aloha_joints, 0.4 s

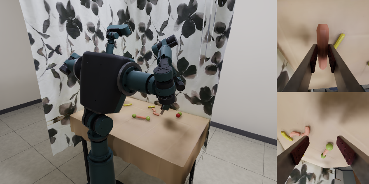R joints 35 119 68 81 78 52 13, 419 -121 85, -1 38 -92, -82 -53 -21, 49. L joints -146 -124 80 -89 39 122 12, 473 329 111, 1 -1 -100, -6 -100 1, 16. Camera -573 -728 656, 72 61 -34, 65 -76 0
[-2.556, -2.161, 1.395, -1.553, 0.679, 2.129, 0.218, 0.19, 0.609, 2.074, 1.192, 1.417, 1.358, 0.902, 0.233, 0.57]

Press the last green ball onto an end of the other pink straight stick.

[-2.548, -2.152, 1.392, -1.559, 0.678, 2.126, 0.227, 0.05, 0.470, 2.092, 0.995, 1.107, 1.084, 0.739, -0.131, 0.58]
